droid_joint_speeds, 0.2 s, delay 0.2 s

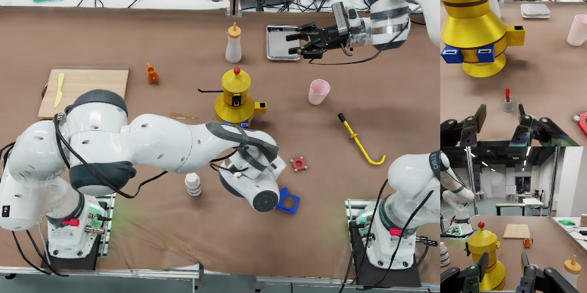R joints -29 13 40 -125 80 109 -133, 506 -186 315, -7 98 -19, 100 7 0, 51. L joints -87 36 5 -107 57 130 -130, 217 -85 63, 72 2 -70, 2 -100 -1, 50. Camera -285 17 1158, 44 2 -90, 3 -100 -1

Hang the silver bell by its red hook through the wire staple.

[0.00, 0.00, 0.00, 0.00, 0.00, 0.00, 0.00, 0.39, 0.02, 0.07, 0.03, 0.04, 0.02, 0.06, 0.00, 0.41]
